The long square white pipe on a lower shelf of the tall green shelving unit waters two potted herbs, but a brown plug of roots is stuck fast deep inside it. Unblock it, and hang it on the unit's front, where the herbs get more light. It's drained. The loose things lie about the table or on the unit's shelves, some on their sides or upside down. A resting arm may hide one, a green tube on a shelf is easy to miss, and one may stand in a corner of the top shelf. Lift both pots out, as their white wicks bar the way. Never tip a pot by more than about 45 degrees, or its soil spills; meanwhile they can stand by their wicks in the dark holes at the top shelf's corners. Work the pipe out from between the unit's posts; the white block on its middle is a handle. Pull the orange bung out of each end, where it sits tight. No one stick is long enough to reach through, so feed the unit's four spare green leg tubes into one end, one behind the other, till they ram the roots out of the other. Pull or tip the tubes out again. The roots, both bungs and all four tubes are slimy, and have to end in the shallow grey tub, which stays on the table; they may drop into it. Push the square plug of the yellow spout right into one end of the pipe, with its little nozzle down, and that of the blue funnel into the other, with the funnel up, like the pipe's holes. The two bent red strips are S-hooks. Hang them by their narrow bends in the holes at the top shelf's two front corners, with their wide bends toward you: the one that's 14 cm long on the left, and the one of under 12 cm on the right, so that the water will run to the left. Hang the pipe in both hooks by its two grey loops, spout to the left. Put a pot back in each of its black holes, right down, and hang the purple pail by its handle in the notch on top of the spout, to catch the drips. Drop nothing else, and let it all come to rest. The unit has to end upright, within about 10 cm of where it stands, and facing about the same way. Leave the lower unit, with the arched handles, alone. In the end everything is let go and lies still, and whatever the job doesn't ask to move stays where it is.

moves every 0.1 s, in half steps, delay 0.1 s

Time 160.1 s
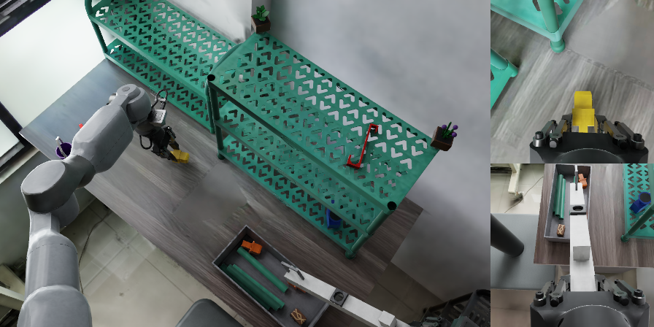C564 R581761275469592523557498582034e592683167 L446824412532595494477502403032e397724336

R455512526504502509490 L511462479500508500490
R453512527504502509490 L516460473500510500490
R446512539509504512490 L519450464499516498490
R434516538510502514490 L519442462499518498490
R453512525506502509490 L518456473499512498490
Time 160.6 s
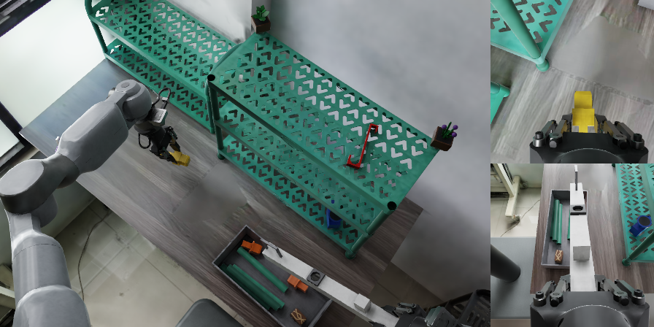C564 R569764285462587532561498579034e593684170 L448813404530595490467501406032e388719334

R453512525506502509490 L520456474501512498490
R445512535509504512490 L517448464500516500490
R433516536507502513490 L521440461499518498490
R451512525504500509490 L518456475501512498490
R451510527506500509490 L516458475501510498490e483472498
